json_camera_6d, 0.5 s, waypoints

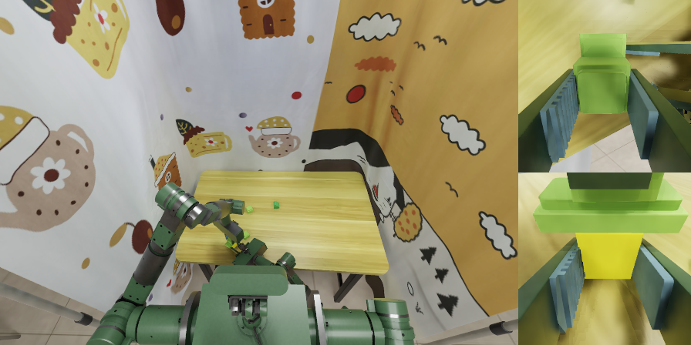R -120 362 1136, -69 -14 71, 64 -58 51, 31. L -135 318 1103, 3 68 74, 77 45 -45, 31. Camera 1094, -3 -68 -73
{"right": {"position": [-0.120, 0.362, 1.136], "rotation": [-0.337, -0.805, -0.489, 0.639, -0.577, 0.509], "gripper": 0.031}, "left": {"position": [-0.135, 0.318, 1.103], "rotation": [0.638, -0.581, 0.505, 0.769, 0.453, -0.451], "gripper": 0.031}}

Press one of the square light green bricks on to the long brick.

{"right": {"position": [-0.121, 0.364, 1.135], "rotation": [-0.328, -0.805, -0.495, 0.639, -0.574, 0.512], "gripper": 0.000}, "left": {"position": [-0.135, 0.320, 1.103], "rotation": [0.639, -0.577, 0.508, 0.768, 0.457, -0.448], "gripper": 0.000}}
